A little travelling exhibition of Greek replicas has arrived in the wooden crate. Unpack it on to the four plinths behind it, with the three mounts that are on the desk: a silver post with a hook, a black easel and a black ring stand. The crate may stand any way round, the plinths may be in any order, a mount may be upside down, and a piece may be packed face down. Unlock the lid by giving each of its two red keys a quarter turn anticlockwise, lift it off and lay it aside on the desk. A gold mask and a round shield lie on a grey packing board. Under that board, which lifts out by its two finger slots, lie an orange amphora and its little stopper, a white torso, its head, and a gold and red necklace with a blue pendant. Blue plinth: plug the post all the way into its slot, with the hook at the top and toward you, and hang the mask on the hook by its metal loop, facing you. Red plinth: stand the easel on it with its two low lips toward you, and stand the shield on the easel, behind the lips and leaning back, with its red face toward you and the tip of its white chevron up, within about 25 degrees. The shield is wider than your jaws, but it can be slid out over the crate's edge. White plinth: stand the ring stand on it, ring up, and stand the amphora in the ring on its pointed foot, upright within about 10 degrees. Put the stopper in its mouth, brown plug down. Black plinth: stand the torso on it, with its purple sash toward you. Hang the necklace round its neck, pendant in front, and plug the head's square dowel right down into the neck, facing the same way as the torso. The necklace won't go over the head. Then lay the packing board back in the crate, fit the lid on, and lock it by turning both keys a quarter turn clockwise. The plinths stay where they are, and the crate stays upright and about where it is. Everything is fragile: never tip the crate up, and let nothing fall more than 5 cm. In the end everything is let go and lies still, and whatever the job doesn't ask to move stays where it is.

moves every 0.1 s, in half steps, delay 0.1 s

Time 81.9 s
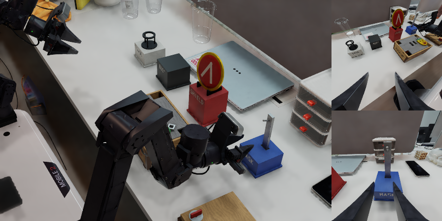C541 R552695448584521551551503414039 L436671523584554503505498400059

R435510500483486544505
R437512501483488544507
R438510502481490543505
R436508503481492543507
R434506502480492544505
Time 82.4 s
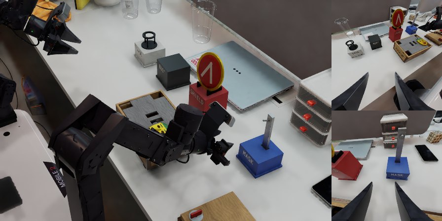C541 R538694448568551553556510418050 L436671523584554503505498400059

R432506505477494545508
R430504504476494547506
R427504504472496549508
R426504503469498549506
R420506504465500549508
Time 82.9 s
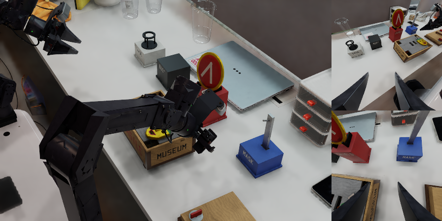C541 R523691451543579543555515418062 L436671523584554503505498400059

R417506502462502549506
R417502502459506547500
R417500502455506547500
R421500507456506540500
R425498508457506536500
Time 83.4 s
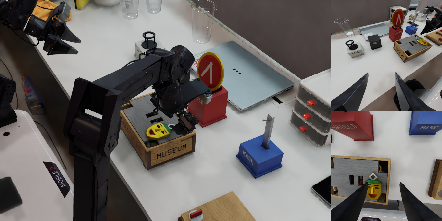C541 R506690457514598517549508413067 L436671523584554503505498400059

R441498509466506526500
R454500508475504519500
R474500499485504512500
R487500491491502506500
R495500489493500503500
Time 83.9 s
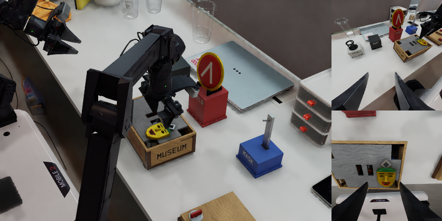C541 R498689460502600502546501411067 L436671523584554503505498400059

R496500492
R496500492
R497500491
R497502493
hold
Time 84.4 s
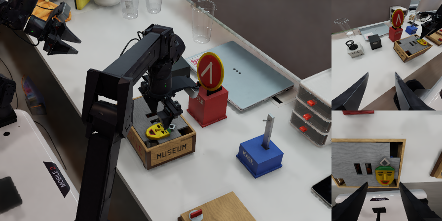C541 R497689459501600500546500411067 L436671523584554503505498400059

hold
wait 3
R502518504
R503538507503500499500
R503544507
R503536507
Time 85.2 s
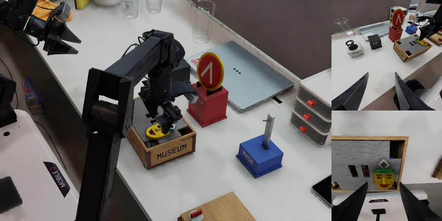C541 R497696459500600498546498411067 L436671523584554503505498400059

R502522504503500499500
R502516501
R502506501503500499495
R502500504503500499495
hold
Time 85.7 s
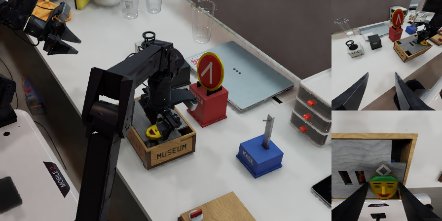C541 R497699459500600499546499411064 L436671523584554503505498400059

hold
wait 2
R502500501501500498494
R502500501501500498494
hold
hold
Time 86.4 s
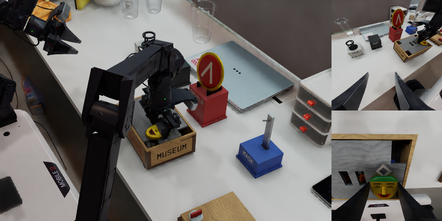C541 R497699459501600499546499411058 L436671523584554503505498400059

hold
hold
R500500500500500500460
R500500500500500500460
R500500500500500500460
R500500500500500500460
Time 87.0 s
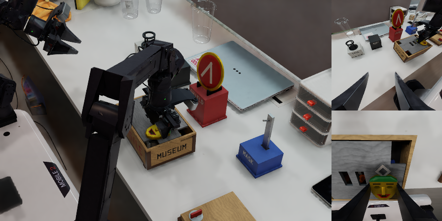C541 R497699459501600500546499411052 L436671523584554503505498400059

R500500500499500502460
R498486496
R494472491496500502490
R496458495
R499452502500500500490
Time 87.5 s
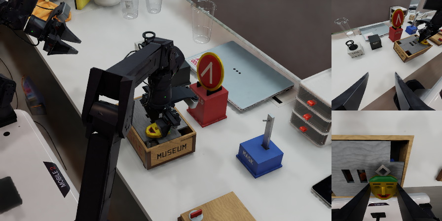C541 R497695459501600499546499411052 L436671523584554503505498400059

R498470499
R496488495
R496496495
R497496498
R497496498
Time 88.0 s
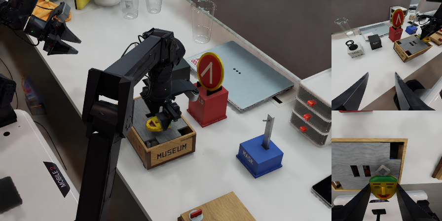C541 R497692459501600499546499411052 L436671523584554503505498400059

R497496498
R498496499
hold
hold
hold
hold
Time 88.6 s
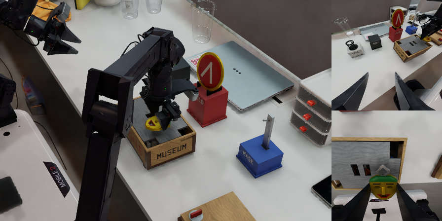C541 R497691459501600499546499411052 L436671523584554503505498400059

R529484510526496483490
R560466521549490466490
R587454517559488451490
R595456506555490446490
R593470497547494447490
R593472497543496447490
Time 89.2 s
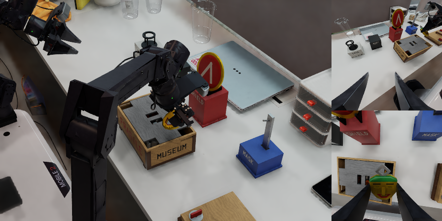C541 R513686458529589535553515417052 L436671523584554503505498400059

R592474499541500446490
R589474499538502446490
R588476498534504446490
R584476496531504446490
R580474496528506447490
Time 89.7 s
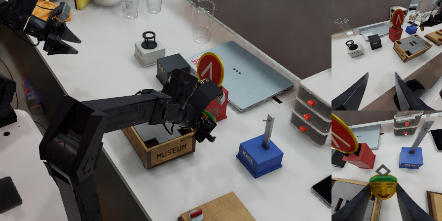C541 R531687454558562553558514420052 L436671523584554503505498400059

R578470494527508448490
R575472495526510450490
R573476491523512451490
R567476489522512452490
R565474488522514452490
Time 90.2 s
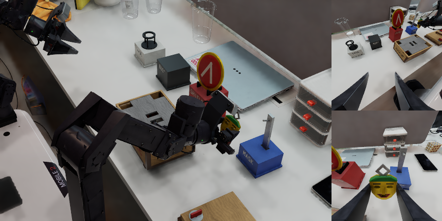C541 R547687452578531554555507417052 L436671523584554503505498400059

R562480486518516455490
R560484485516516455490
R550492486513514463490
R543494490510512471490
R525482495509508479490
